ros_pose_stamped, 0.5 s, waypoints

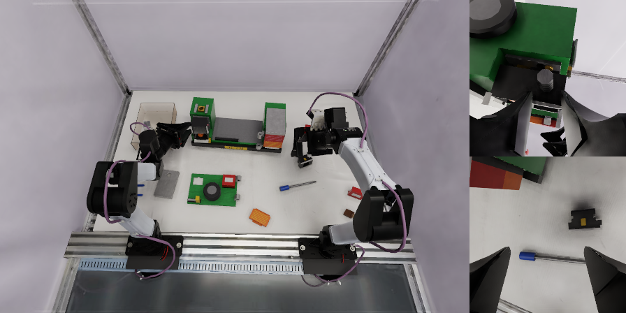R 321 -233 138, 47 33 -82, 25 -94 -24, 89. L 418 214 151, 92 -36 -18, 18 -3 98, 35. Camera -173 12 956, 50 1 -87, 2 -100 -1
right_pose: {position: {x: 0.3209, y: -0.2332, z: 0.1382}, orientation: {x: -0.949, y: -0.092, z: -0.260, w: 0.150}}
right_gripper: {position: 0.0892}
left_pose: {position: {x: 0.4177, y: 0.2143, z: 0.1509}, orientation: {x: 0.627, y: 0.445, z: 0.352, w: 0.534}}
left_gripper: {position: 0.0350}

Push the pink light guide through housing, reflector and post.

right_pose: {position: {x: 0.3209, y: -0.2334, z: 0.1383}, orientation: {x: -0.949, y: -0.092, z: -0.261, w: 0.150}}
left_pose: {position: {x: 0.4083, y: 0.2255, z: 0.1500}, orientation: {x: 0.619, y: 0.462, z: 0.354, w: 0.528}}
left_gripper: {position: 0.0359}
